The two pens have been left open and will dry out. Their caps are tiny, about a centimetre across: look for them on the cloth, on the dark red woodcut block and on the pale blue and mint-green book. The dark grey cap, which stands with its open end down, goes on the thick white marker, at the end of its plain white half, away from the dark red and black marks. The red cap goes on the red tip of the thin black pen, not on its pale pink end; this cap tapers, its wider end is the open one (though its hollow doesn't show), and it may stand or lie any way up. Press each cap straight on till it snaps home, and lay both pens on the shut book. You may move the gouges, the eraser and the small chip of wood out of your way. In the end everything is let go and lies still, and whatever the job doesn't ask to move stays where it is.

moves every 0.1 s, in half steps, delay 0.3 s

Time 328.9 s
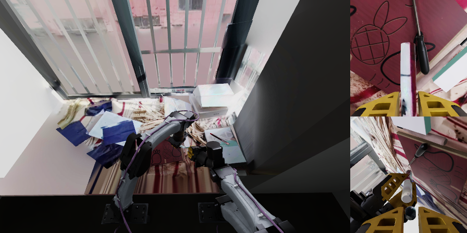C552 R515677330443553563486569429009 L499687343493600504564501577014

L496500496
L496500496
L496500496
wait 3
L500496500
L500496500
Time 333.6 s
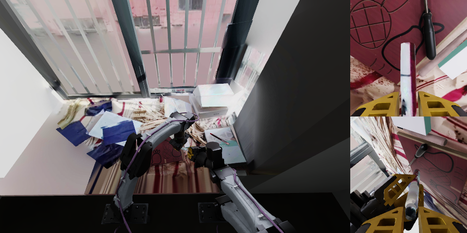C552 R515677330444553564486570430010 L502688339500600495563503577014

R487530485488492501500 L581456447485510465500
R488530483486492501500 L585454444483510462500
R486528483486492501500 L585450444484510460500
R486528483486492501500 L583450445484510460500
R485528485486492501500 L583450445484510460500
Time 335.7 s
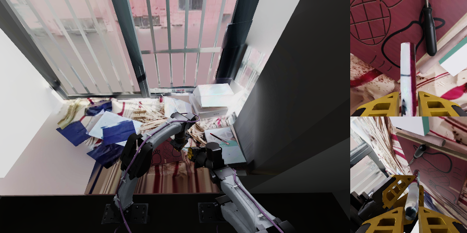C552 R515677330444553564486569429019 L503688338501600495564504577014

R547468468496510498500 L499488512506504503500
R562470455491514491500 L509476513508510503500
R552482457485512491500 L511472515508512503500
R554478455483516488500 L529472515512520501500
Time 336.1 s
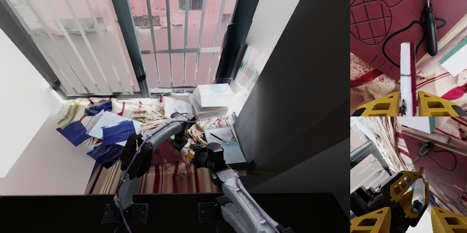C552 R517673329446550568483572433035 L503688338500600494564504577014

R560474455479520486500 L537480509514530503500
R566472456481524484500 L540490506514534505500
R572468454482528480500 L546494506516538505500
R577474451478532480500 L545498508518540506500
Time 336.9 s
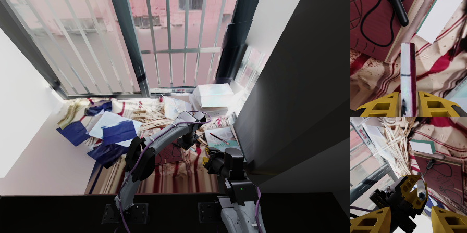C552 R535661319466557575473571434035 L515680336504600503579495561014

R564472454484530482500 L539500516520538504500
R569474450482530482500 L543500518522540504500
R562474453482528482500 L538502520520536504500
R563470451482526482500 L550500523522540500500
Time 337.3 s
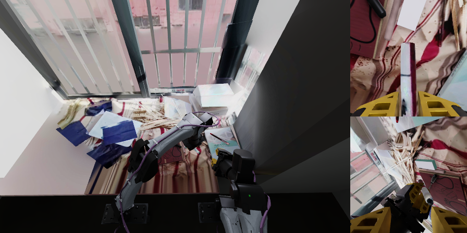C552 R545656313484563576467569436035 L522678334506600508589491545014

R563474449479524484500 L556500525524542498500
R552482459481520488500 L546502528522534498500
R542482462481514490500 L554502527524538498500
R529484465482506494500 L562504528528544497500
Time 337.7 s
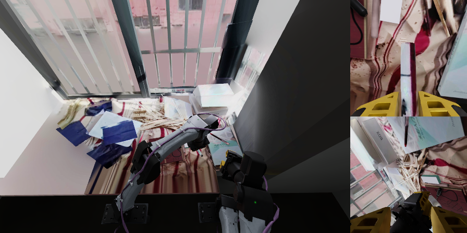C552 R555650309501566575462570440035 L526677333506599511595491530014

R535478465484508495500 L574504529531550495500
R533476469486506495500 L580506527533554493500
R514482477488496499500 L582506530533554493500
R506486482490494501500 L583508532533554491500
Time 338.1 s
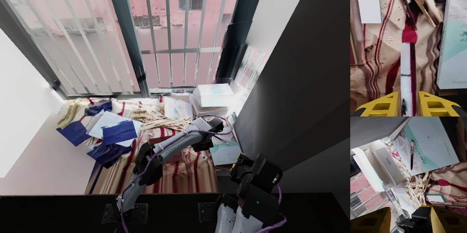C552 R567646302521569569456570443035 L533677331509598515599489509014

R499488488492492503500 L585510532533554491500
R497490492494490503500 L585510532533554489500
R492492495495492506500 L588512530535556489500
R490496499497492506500 L590512530535556487500
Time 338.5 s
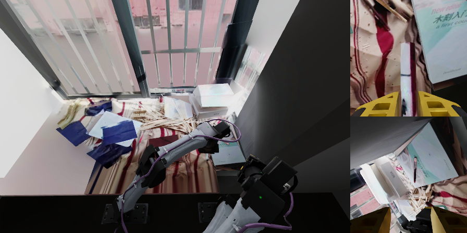C552 R571643299526571565456569442035 L541678329515597519598488482014

R488496501497492506500 L592516528535556487500
R488494499497494506500 L592524526533554489500
R490496499497494506500 L592528524531554489500
R490496499497494506500 L597528521531556489500
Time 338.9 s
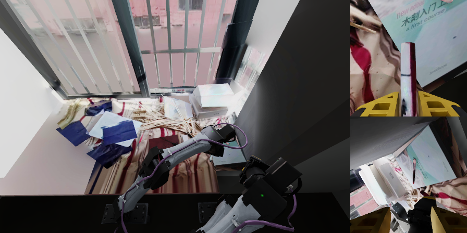C552 R572643299526571565457569441035 L550680329524594523589488456014

R490494499499494506500 L603522519532556485500
R490494499499494508500 L609516518532558481500
R490494499499496508500 L607520516530554481500
R490494501497496508500 L601522517528550480500
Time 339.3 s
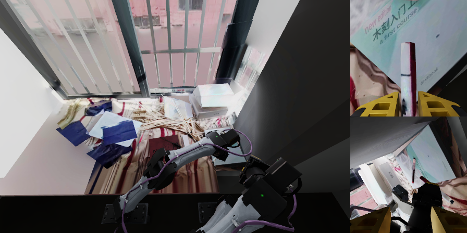C552 R572643299525572565458569441035 L558686328528593524578493437014

R490494501497496506500 L587518518524540482500
R492494501497496506500 L571518518520532484500
R494494499497498506500 L560514520518524484500
R494494497497498506500 L554514521516520481500
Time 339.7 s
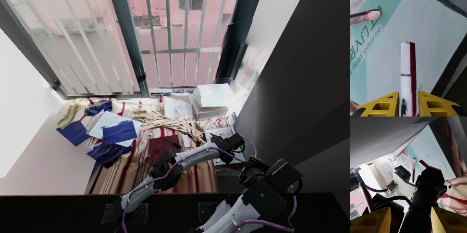C552 R571643298525571565458569441035 L567691327536590524560497420014

R494494499497498506500 L550510521516516483500
R494496499497498506500 L545516518513512485500
R494494499497498506500 L537526515509508487500
R494494497497498506500 L533532515509506489500
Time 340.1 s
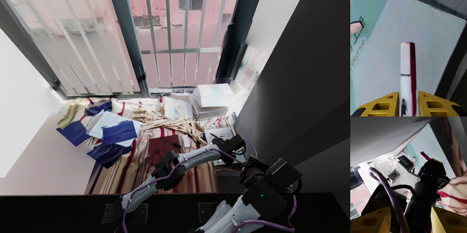C552 R571643299525571566458569441035 L572694328541588523551499414014

R494494497497498506500 L529532515507506491500
R494494499497498506500 L529530515507506491500
R492494499497498506500 L531528515509506489500
R494496499497498506500 L529526515509506489500
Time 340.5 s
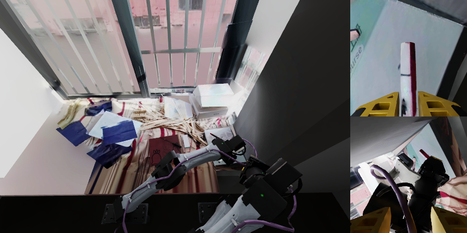C552 R571643299525571566458569441035 L573696328542588523550499413014

R494494497497498506500 L527522514507504491500
R494494497497498506500 L529514515507504489500
R494494499497498506500 L531508517509504489500
R494496499497498506500 L531510517509504489500
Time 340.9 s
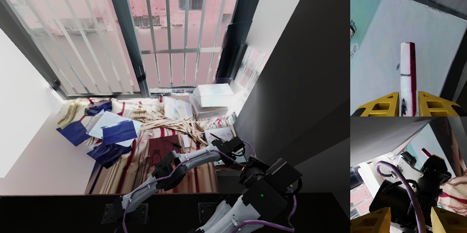C552 R571643299525571566458569441035 L572698328541588523550499413014

R494494499497498506500 L529510515507504489500
R494494497497498506500 L529510517507504489500
R494494497497498506500 L529510515509504489500
R494494499497498506500 L529510515509504489500
R494494499497498506500 L529510517509504489500
R494496499497498506500 L527510514507504491500
R494494497497498506500 L527510514507504491500
R494494497497498506500 L527510514507504491500
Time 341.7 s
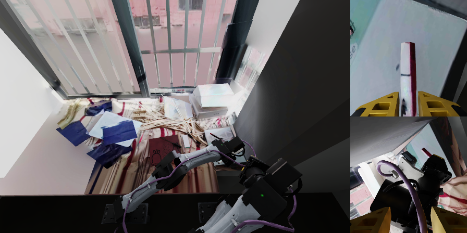C552 R571643299525571566458569441035 L573698328542588523550499413014

R494496499497498506500 L527510514507504491500
R494496499497498506500 L527510514507504491500
R494496499497498506500 L527510514507504491500
R494494497497498506500 L527506514507504491500
R494494497497498506500 L525496514507504491500
R494494499497498506500 L517494512505502492500
R494496499497498506500 L513494509505500492500
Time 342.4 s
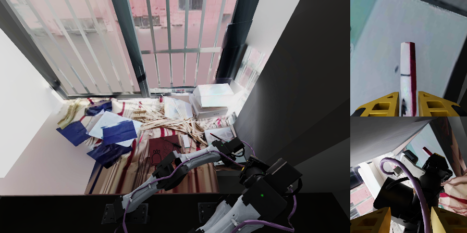C552 R571643299525571566458569441035 L574700328542588523549500413014

R494496499497498506500 L511494509505500494500
R494494497497498506500 L509494507503500494500
R494494497497498506500 L507496507
R494496499497498506500 L507496507
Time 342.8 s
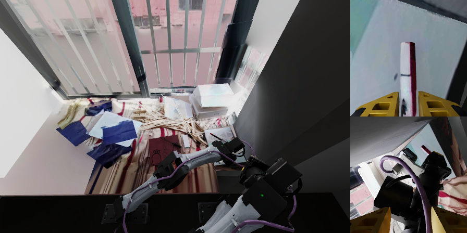C552 R571643299525571566458569441035 L575700329544586524548500412014

R494494499497498506500 L507496507
R494494499497498506500 L507500507
R494494497497498506500 L507502507
R494494497497498506500 L505506507
R494494499497498506500 L504508504
R494496499497498506500 L504508504
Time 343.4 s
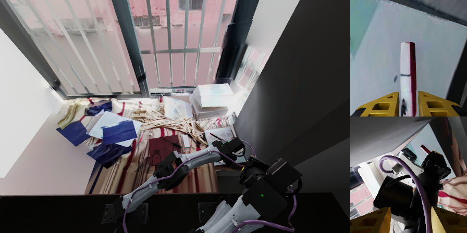C552 R571643299525571566458569441035 L576700329545586524548500412014

R494496499497498506500 L500510502
R494494497497498506500 L500510502500500500525
R494494497497498506500 L500508502500500500525
R494494499497498506500 L500510502500500500515
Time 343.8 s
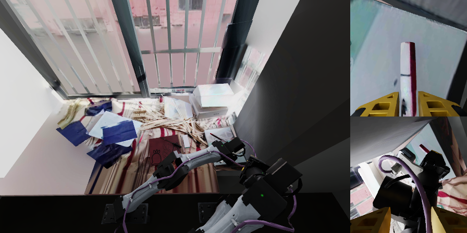C552 R571643299525571566458569441035 L576700329546585525548500412014

R494496499497498506500 L500510502
R494496499497498506500 L494486499
R494494497497498506500 L490464497
R494494497497498506500 L485438493
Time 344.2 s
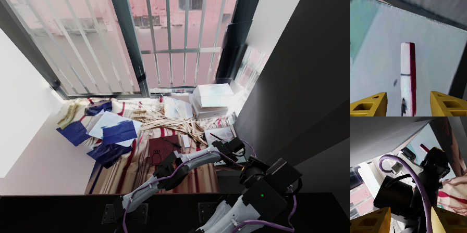C552 R571643299525571566458569441035 L576700329546585525548500412038

R494494499497498506500 L477412490500500502500
R494494499497498506500 L477394490
R494494499497498506500 L477376488500500500500
R494494497497498506500 L483370490
R494494497497498506500 L485374493503500494500
R494496497497498506500 L483390490503500494500
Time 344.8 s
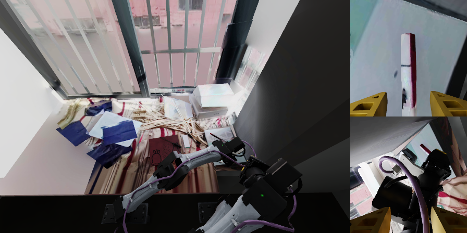C552 R571643299525571566458569441035 L574698328542588523548500412038

R494496499497498506500 L485404491503500494500
R494494499497498506500 L485416493503500494500
R494494499497498506500 L490420495503500492500
R494496497497498506500 L494418495505500490500
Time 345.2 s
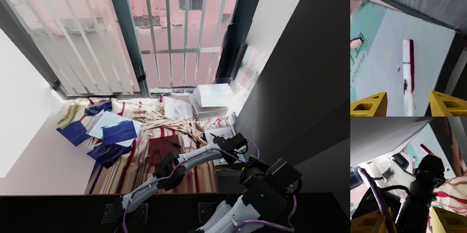C552 R571643299525571566458569441035 L573691328542588523548500412038

R494494497497498506500 L496418498505500490500
R494494499497498506500 L496416498505500490500
R494494499497498506500 L496416498505500488500
R494494499497498506500 L496420498505500490500
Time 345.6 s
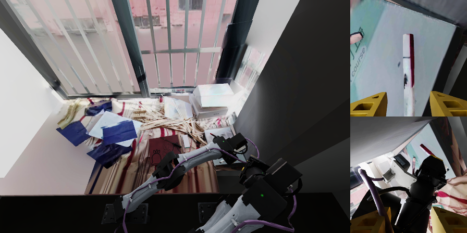C552 R571643299525571566458569441035 L572691327540589522548500412038

R494496497497498506500 L496424498505500490500
R494494497497498506500 L496426498505500490500
R494494499497498506500 L496424498505500490500
R494496499497498506500 L496424498505500490500
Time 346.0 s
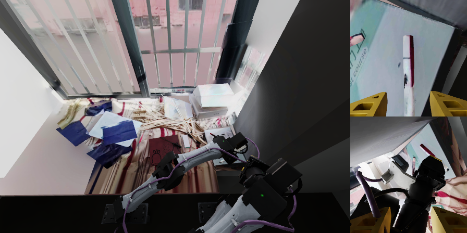C552 R571643299525571566458569441035 L572690327541589522548500412038

R494494499497498506500 L496424498505500490500
R494494497497498506500 L496424498505500490500
R494494497497498506500 L496424498505500490500
R494496499497498506500 L498428498505500490500
R494496499497498506500 L500440500505500490500
R494494499497498506500 L502464500503500494500
R494494497497498506500 L500490500
R494494497497498506500 L500504500
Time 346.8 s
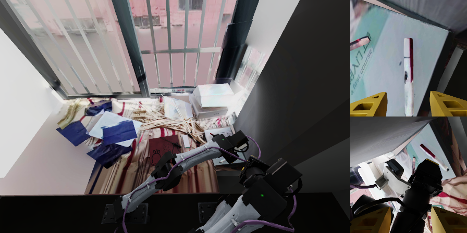C552 R571643299525571566458569441035 L572682327544587524548500412038

R494496499497498506500 L498508498
R494494499497498506500 L498508500
R494496499497498506500 L500508500
R494494497497498506500 L500508500
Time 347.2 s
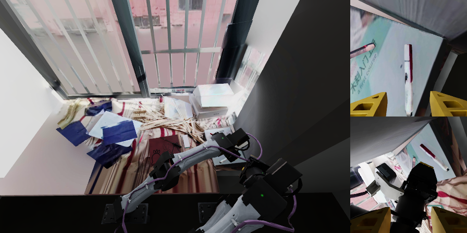C552 R571643299525571566458569441035 L572680327545586524548500412038

R494494497497498506500 L500508500
R494494499497498506500 L500508500
R494494499497498506500 L500508500
R494496499497498506500 L500508500
